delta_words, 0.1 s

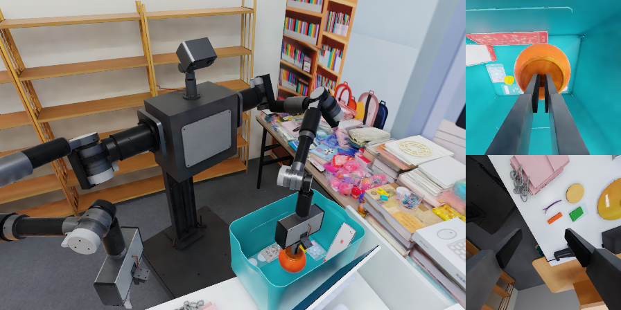R -257 696 393, 0 100 0, -4 0 -100, 54. L 206 789 589, 0 100 -1, -86 -1 -51, 5. Base. Camera 997, 0 56 83, 100 0 0

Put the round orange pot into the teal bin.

R right 0 tipaway 0 close 1 L left 1 down 58 away 1 tipaway 0 close 5
